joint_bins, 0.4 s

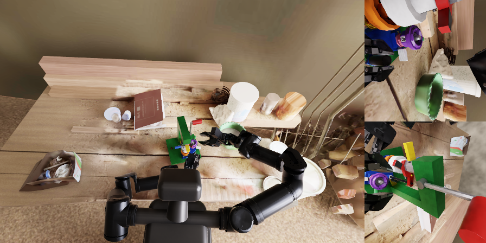R joints 82 -117 -59 -107 -60 -2 23, 481 -124 218, 29 80 -53, 95 -21 21, 40. L joints 150 160 103 -98 49 11 49, 437 -106 57, 84 -38 -38, -41 -91 0, 22. Camera -110 -7 1276, 56 0 -83, 4 -100 2

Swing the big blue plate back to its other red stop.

98 146 123 102 150 143 144 96 123 112 121 117 130 127 112 26
